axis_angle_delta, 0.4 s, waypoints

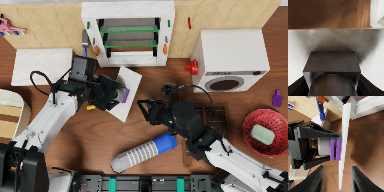R 254 5 163, 58 72 -39, 26 -61 -75, 34. L 299 91 124, 23 -59 -77, 80 -35 50, 50. Camera 13 8 914, 33 0 -94, 0 -100 0

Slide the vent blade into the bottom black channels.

right position: 0.0 -0.1 -0.3; rotation: -0.20 0.73 -0.65 0.5; gripper: 3.4
left position: 0.5 -0.2 1.5; rotation: -0.44 -0.90 0.00 2.6; gripper: 0.9
